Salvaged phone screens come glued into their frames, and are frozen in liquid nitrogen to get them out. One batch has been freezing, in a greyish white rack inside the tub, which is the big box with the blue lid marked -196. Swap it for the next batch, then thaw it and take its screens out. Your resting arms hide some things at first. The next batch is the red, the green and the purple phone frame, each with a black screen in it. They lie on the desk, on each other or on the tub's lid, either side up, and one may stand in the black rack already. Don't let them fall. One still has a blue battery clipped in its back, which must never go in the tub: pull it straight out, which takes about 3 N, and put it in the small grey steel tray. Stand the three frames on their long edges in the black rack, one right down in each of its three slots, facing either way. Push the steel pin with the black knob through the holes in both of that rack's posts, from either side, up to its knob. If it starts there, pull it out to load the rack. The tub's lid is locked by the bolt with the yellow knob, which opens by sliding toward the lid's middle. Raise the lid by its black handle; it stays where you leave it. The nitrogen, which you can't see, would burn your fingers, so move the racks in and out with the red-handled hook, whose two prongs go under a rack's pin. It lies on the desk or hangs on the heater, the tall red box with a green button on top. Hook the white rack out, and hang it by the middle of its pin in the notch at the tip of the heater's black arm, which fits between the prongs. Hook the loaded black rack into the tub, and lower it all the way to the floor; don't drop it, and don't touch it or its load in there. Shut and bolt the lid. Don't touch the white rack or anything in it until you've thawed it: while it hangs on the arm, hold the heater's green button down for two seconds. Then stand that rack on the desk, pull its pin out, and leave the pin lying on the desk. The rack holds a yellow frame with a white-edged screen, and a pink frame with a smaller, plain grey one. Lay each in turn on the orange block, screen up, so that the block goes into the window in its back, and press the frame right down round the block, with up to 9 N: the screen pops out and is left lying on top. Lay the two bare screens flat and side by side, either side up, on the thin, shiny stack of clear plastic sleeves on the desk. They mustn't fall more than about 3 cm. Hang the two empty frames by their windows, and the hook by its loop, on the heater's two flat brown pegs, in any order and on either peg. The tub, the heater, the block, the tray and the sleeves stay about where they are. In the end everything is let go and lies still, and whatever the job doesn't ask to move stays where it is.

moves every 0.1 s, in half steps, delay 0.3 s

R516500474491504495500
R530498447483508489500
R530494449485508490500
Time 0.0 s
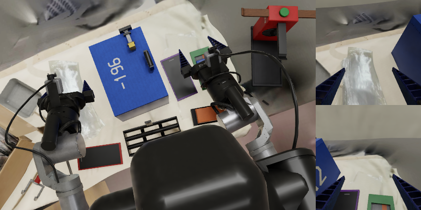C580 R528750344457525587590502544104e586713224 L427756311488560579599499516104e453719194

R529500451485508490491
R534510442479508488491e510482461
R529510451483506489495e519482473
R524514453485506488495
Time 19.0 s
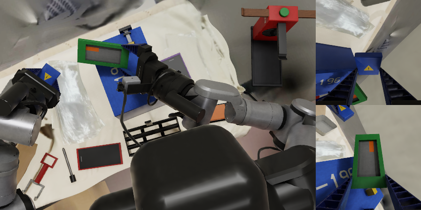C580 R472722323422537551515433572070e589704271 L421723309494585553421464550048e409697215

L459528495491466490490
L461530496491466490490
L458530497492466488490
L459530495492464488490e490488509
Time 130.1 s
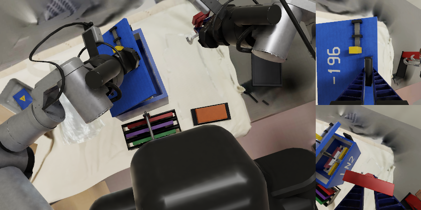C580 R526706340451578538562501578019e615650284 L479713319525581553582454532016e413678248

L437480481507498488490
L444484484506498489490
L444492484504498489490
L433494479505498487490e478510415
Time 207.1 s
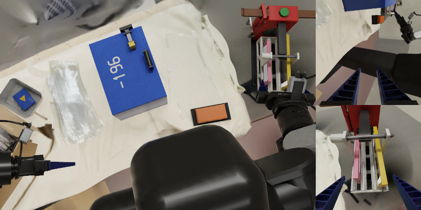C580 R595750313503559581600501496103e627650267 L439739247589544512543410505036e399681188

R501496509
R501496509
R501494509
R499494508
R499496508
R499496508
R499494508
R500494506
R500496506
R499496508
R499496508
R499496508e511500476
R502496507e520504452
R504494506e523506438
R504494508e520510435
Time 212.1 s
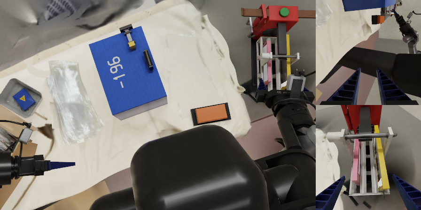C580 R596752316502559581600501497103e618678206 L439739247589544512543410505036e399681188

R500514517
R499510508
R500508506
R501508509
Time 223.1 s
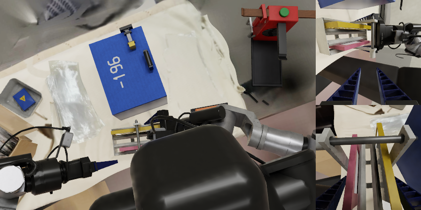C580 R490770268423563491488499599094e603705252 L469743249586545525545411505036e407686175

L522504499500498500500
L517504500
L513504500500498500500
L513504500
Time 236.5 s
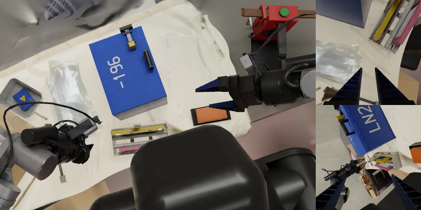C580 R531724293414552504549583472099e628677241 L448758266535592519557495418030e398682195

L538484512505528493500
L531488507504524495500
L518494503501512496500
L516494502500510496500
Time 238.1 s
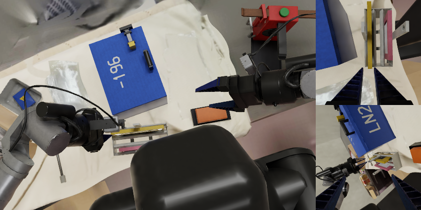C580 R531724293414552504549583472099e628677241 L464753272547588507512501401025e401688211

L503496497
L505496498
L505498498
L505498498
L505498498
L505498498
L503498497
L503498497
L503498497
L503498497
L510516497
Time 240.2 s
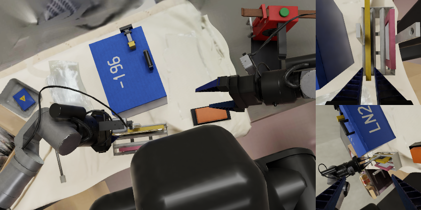C580 R531724293414552504549583472099e628677241 L468760271547588505512500401025e403691213

L504512501
L501508503502500501475
L500504500502500501475
L500502500500500500489
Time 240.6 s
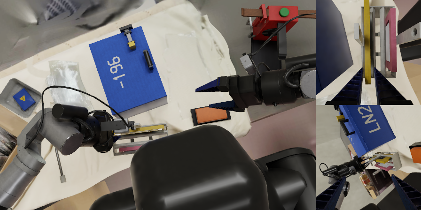C580 R531724293414552504549583472099e628677241 L469762271547588505512500401025e404691214

L501502498500500500490e496492505
L501502498500500500490e494492504
hold
hold
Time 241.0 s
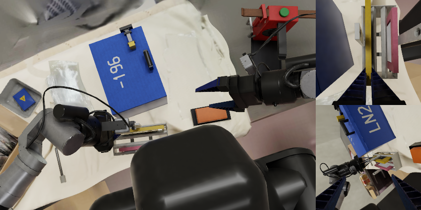C580 R531724293414552504549583472099e628677241 L470763272546588506512501401011e404691214

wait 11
L499486497
L497470497
L498446499
L500430500
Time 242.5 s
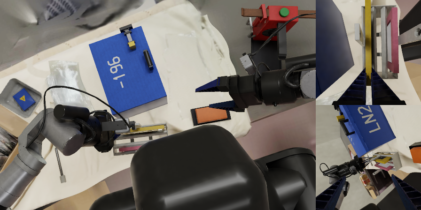C580 R531724293414552504549583472099e628677241 L470763272546588506511501401011e403690214

L501442503
L501442498
L501432492
L500428494
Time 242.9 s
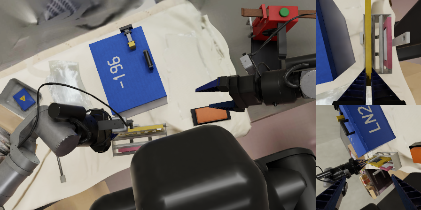C580 R531724293414552504549583472099e628677241 L469753272546589506512500401011e400685215

L501430492
L502428490
L501428492
L518444503492492493490
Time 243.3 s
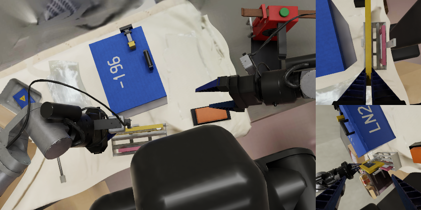C580 R531724293414552504549583472099e628677241 L468740270546589506512500401011e397680217

L538458514486482486490
L549472523483478483490
L550480525481476482490
L553492524479476482490
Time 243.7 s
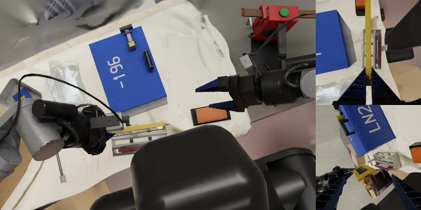C580 R531724293414552504549583472099e628677241 L471727270549587504517496401011e396675220

L553498524477476481490
L552506521477476481490
L549512523480476480490e530542511
R490504498 L549518523480476480490e532546505
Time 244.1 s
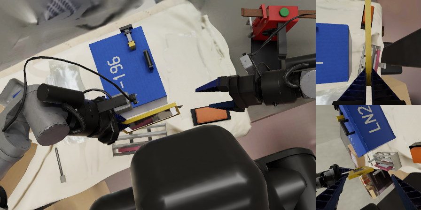C580 R531724293414552504549583472099e627677241 L481724275559581502532479408011e401680227

R482506497 L544522525481476482490
R484502496 L526516516489486490490
R482504497 L519514511490488492490
R479506499 L522514515488486491490
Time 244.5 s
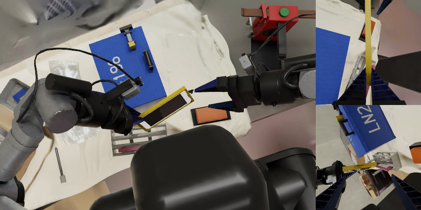C580 R530724293415552504549583472099e627677242 L492727280569572502543460419011e406688230

R480504497 L523516513488486491490
R482502497 L517514511492488493490
R488502498 L511508506495494496490
R488502498 L504504501
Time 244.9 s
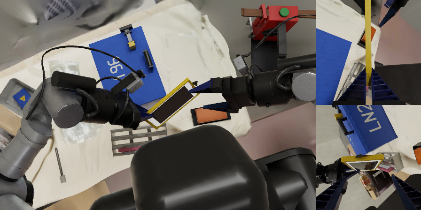C580 R527726293415552503549582472099e627678243 L497730282574568503548451427011e410692230

R485502499
R484500498
R485502499
R485502499
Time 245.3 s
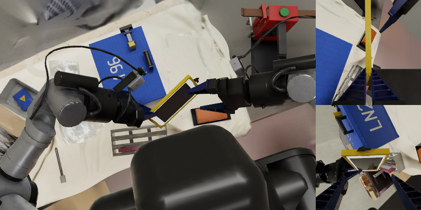C580 R524726292415552503549582472099e626679244 L499731283575566503549447431011e411693230

R487502500
R492500499
hold
hold
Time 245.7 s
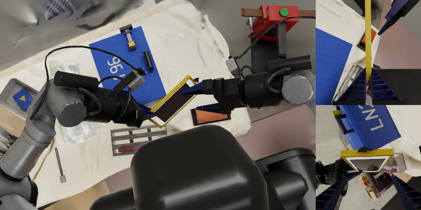C580 R522727292415552503549582472099e626680245 L499731283575566503549447431011e411693230

hold
R481510499
R468518499
R467518498
R475516499501500498500
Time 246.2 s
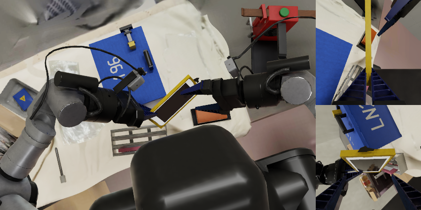C580 R520728292415552504549583472099e625681246 L499731283575566503549447431011e411693230

R481512499
R484506498
R485506501
R487508501
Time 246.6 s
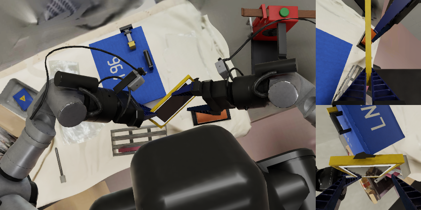C580 R515731292415553504550582472099e623684249 L499731283575566503549447431011e411693230

R487508501
R487508501
R489506502
R496504500500502500460
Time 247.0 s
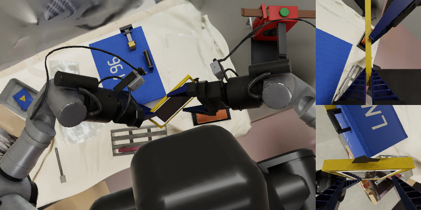C580 R512733292415553504550582473099e621686250 L499731283575566503549447431011e411693230

R499502502500502500460
R501500498497500501460
R501500498497500501460
R500500500500500500460
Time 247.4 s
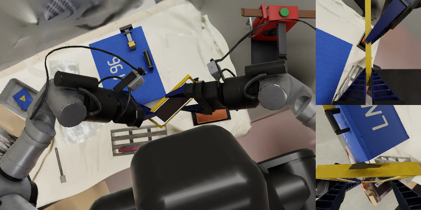C580 R510734292415553504550582473086e620687251 L499731283575566503549447431011e411693230

hold
hold
hold
hold
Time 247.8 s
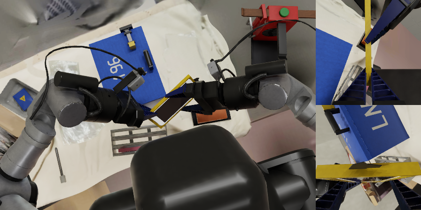C580 R510734292415553504550582472086e620687251 L499731283575566503549447431011e411693230

L500500500500500500522
L500500500500500500522
L500500500500500500517
hold
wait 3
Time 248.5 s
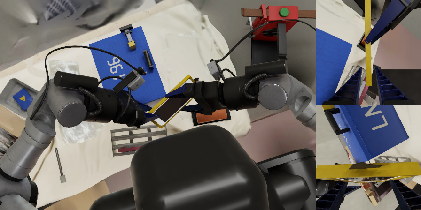C580 R510734292415553504550582472086e620687250 L499731283575566503549447431032e411693230

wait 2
R522518499
R544538501
R552548504491506497490
R545538506485512494490
R537528505477516492490
R533524504470518489490
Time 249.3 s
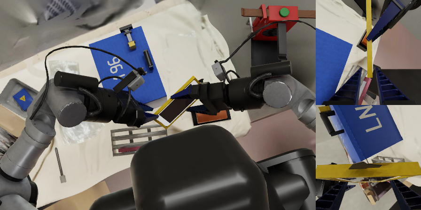C580 R515738292415552504549582472086e621687248 L499731283575566503549447431032e411693230

R530520505470520489490
R528518504470520489490
R529518502470520489490
R528520504470520489490
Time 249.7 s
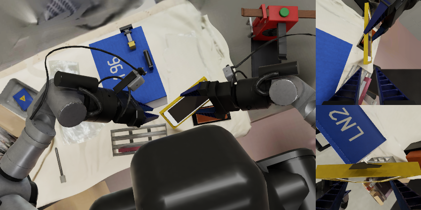C580 R522743293418558504549573452086e623685247 L499731283575566503549447431032e411693230

R528518506472520490490 L522498498511510506514
R528518506472520490490 L543494494522520515514
R528518504470520489490 L553494490526526516521
R528518504470520489490 L548502490525528518515
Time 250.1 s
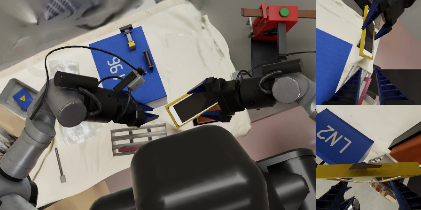C580 R528747293423564502545556430086e624681249 L499731284575566504549449429035e412693231

R528516504470520489490 L545512489525528518521
R528516504470520489490 L544516491526526516515
R528516504472518490490e498500510 L540522491523524517521
R524516505476516491490e497504508 L533520491519522513515
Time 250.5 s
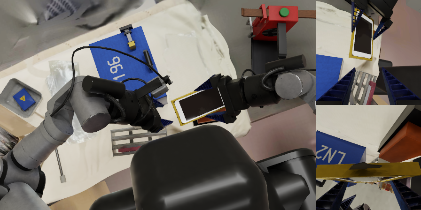C580 R533750294428570498536535414086e625678251 L509732282567574504540469414062e416693239

R517512506481514493490 L526518493515518510507
R514508503487510495490 L518516496514512509515
R515508501489506496490 L515512495510510508514
R512506502491506495490 L512510496506508507508
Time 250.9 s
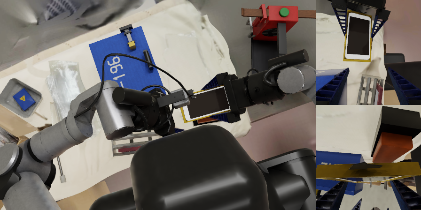C580 R538753295433573493526515405086e625678253 L516736281559580506528487405086e422693245

R509506503491506495490 L510510497507508505500
R508506503492504497490 L509510499507508505500
R509506503492504497490 L509508499507506505500
R508504501492506497490 L509508499507506505500
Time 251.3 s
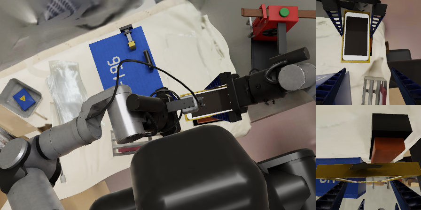C580 R540754295434575491521506402086e625677255 L519738281556583508522494403100e425693247

R506504500494504498490 L507508498505506504500
R506504500 L504504500
R504502501
hold
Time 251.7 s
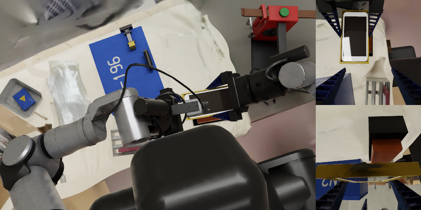C580 R541755295435575489518501402086e625677256 L521740280554584509518499402100e427693248

hold
R506510477501500498490
R508518454501500496490
R506516460
R504512478
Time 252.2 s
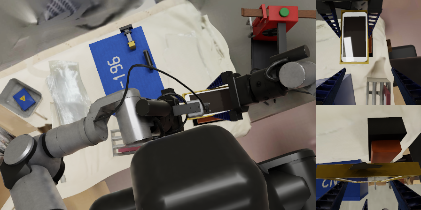C580 R541755295435575489518501402086e625677255 L521741280553584509517500402100e428693249

R505516487
R503520491
R503520497
R504520501
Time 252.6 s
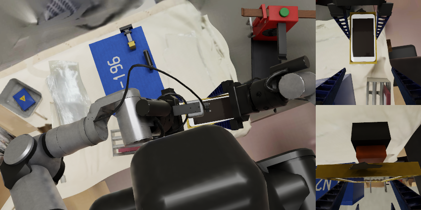C580 R542758288436576489518501402086e626676252 L521741280553584510517500402100e428693249

R501518503
R502516501
R502514501
R502516501
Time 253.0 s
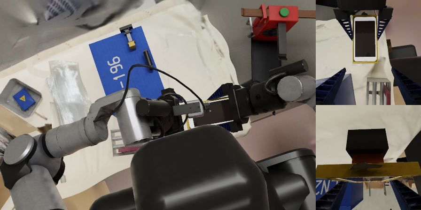C580 R543762288436576489518501402086e626678251 L521741280553584510517500402100e428693249

R500516500
R503516499
R503514499
R502514501
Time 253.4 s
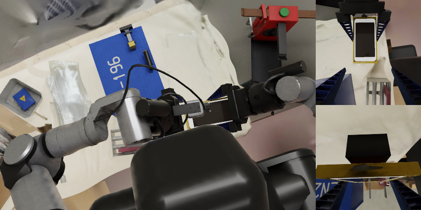C580 R543764288436576489518501402086e625680251 L521741280553584510517500402100e428693249

R502514501
R502510501
R502504501
hold
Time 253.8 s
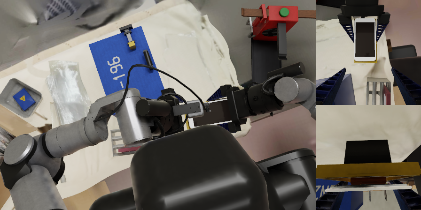C580 R543767288436576489518501402086e624682251 L521741280553584510517500402100e428693249

hold
L517522506
L536546513
L539552510
L536552511
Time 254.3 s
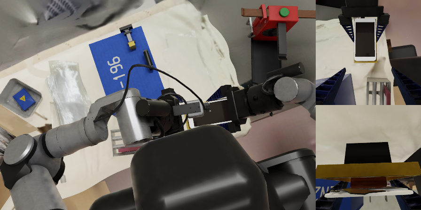C580 R543768288436576489518501402086e623682251 L522741281553584510517501401100e429694249

L536550513499500497500
L533544510
L521532508
L518526504
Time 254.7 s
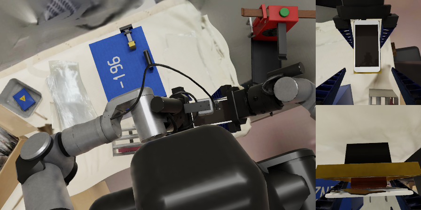C580 R543768288436576489518501402086e623682251 L530751284554584510517501401100e436697250

L516524504
L515522501
L510518502
L508514501e504494508
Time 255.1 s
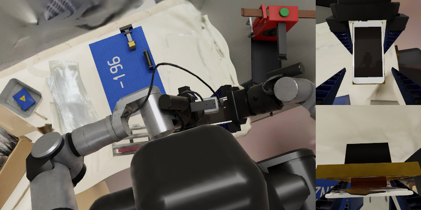C580 R543768288436576489518501402086e623682251 L535758286554584510517501401100e440699250

L508512501e502492511
L506510500
L508510496
L510510495
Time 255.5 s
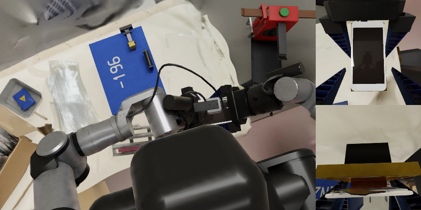C580 R543768288436576489518501402086e623682251 L537761286554584510517501401100e443700250

L508508496
L503504497498500499460
L501500496498500499460e495492507
L501500496498500499460e495492507
